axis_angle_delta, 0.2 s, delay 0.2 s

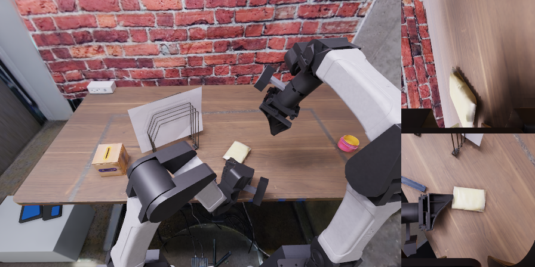R 350 -192 216, 20 35 -91, 87 -49 1, 59. L 351 -62 23, 81 -40 -42, -38 18 -91, 31. Camera -73 53 630, 70 -1 -72, -2 -100 -1

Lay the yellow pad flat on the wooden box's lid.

right rotation: -0.16 0.99 -0.01 0.1; gripper: 5.8
left position: 1.0 -0.4 -0.3; rotation: 0.31 0.29 -0.91 1.5; gripper: 3.2
